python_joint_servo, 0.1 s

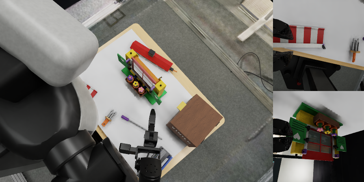R joints -2 -68 73 -107 52 15 -31, 270 -166 172, 67 66 -34, 24 24 94, 0. L joints 26 72 -44 -119 16 23 -18, 44 221 67, -9 -47 -88, -94 -25 24, 28. Camera 117 -236 1142, 15 19 -97, 78 -62 0
right.servo_j([-0.033, -1.189, 1.274, -1.870, 0.914, 0.257, -0.543])
right.gripper.move(0.000)
left.servo_j([0.456, 1.260, -0.759, -2.081, 0.274, 0.406, -0.317])
left.gripper.move(0.028)

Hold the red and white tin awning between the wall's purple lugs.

left.servo_j([0.456, 1.255, -0.760, -2.080, 0.274, 0.407, -0.318])
left.gripper.move(0.027)
